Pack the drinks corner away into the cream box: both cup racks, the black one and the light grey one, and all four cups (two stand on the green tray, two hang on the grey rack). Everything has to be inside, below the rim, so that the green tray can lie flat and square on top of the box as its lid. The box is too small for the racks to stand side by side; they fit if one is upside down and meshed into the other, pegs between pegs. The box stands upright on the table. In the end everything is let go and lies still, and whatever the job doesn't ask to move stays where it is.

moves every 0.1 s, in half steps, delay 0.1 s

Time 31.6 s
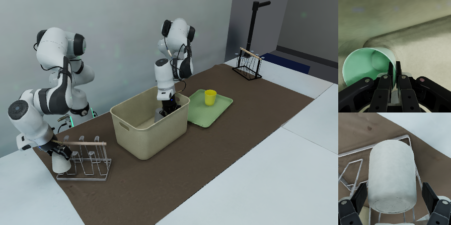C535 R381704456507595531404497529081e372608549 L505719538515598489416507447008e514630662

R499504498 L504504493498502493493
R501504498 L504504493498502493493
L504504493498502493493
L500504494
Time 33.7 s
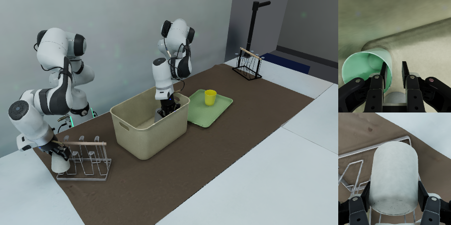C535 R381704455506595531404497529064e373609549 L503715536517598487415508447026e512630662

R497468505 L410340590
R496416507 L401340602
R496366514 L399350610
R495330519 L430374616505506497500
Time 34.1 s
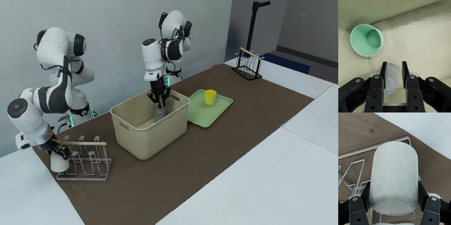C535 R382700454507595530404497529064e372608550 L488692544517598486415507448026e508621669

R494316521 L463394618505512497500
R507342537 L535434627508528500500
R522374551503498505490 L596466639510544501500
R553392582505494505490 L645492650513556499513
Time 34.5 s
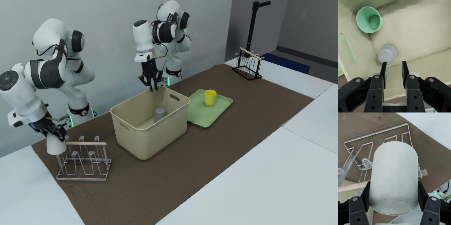C535 R384675456509595530404500528064e370605554 L481675556515598486411508455026e506611681

R578396605507492506490 L668504656511562499513
R600412630505490505490 L670510663511564499513
R609426645503488505490 L663510665509564496500
R613454658503488505490 L655514663507562496500
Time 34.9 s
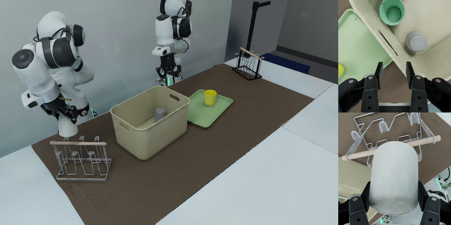C535 R398661469508594532403500524064e369602561 L505674572510599489401508486039e510601699

R611480668505488505490 L649518657507562498500
R610496672505488505490 L638544650507564498500
R608504669503488505490 L632566642506564500500
R609506665499490502490 L624590634506564500500
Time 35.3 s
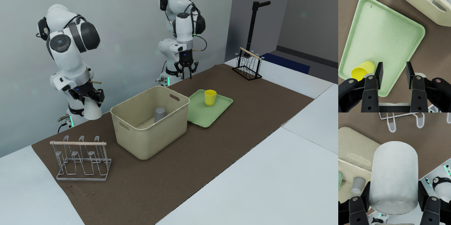C535 R419656491505593536401499516064e367598572 L529677591509599492402511519039e508596714

R612506662499490502490 L617604630504564499500
R614504663500490500490 L611606627504564499500
R618502664501492498490 L608604624504562499500
R623500663503492497490 L583580607502552499500
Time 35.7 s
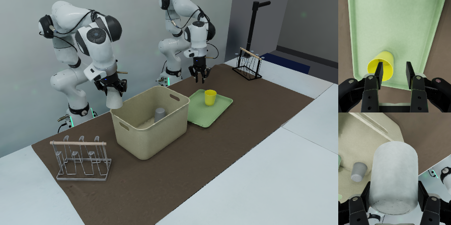C535 R439657513500593537400497508064e366596580 L549693606508599494414510550039e509595720

R623500661503494495490 L563560589500540500500
R622504656503494495490 L531530562498526499500
R621508654503492497490 L509508544496514499500
R618524649505492497490 L496496530494508498500
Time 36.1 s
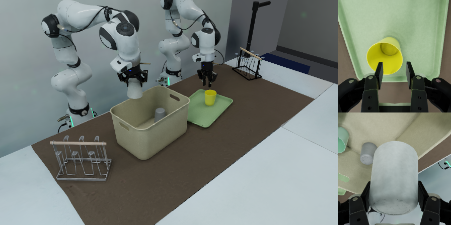C535 R460658536499593538400499502064e368595583 L560703615507600496425508566039e510595721

R619540645504492499490 L495492528494506498500
R598544615506494500490 L495494528496506499500
R578542589506498502490 L494494530
R544526551 L495496528
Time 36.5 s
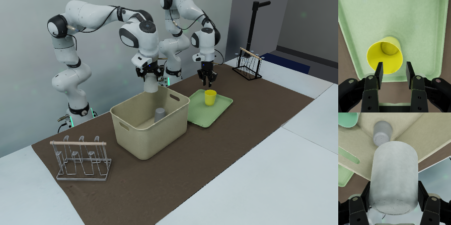C535 R477663557498592539400499496064e372596585 L560703616508600495426509567039e510595722

R522508525 L496496522
R509494513 L496498514
R504488509 L497500505
R504486509 L497502497
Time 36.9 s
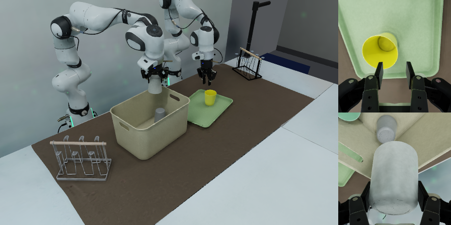C535 R480666560496592540400498495064e375597584 L560702619509599493428511568039e508595726

R504486509 L496504493
R502488509 L496504491
R498492506 L498504491
R497496505 L500504492
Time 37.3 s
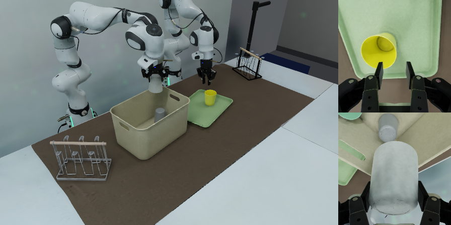C535 R481665561498591540400499496064e375597584 L559702620508599493427511568039e508595727

R495496503 L502504494
R495498503 L502504494
R495500503 L503502495
R495500503 L503502495
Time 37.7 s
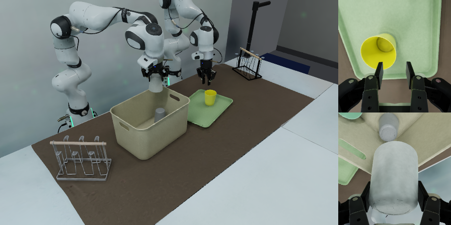C535 R482665561498591540400499497064e375597584 L559702620508599493427510568039e508595727

R495502503 L503500495
R496502501 L502498494
R496502501 L502496494
R496502501 L501498498
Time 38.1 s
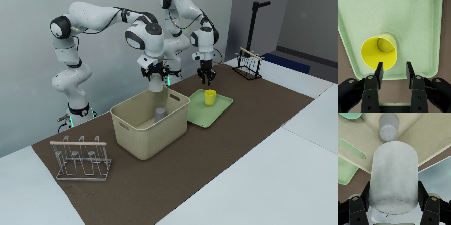C535 R482664561498592540400499497064e375597584 L559703619508599493427510568039e508595726

R496502501
R496502501
R496502501
hold
hold
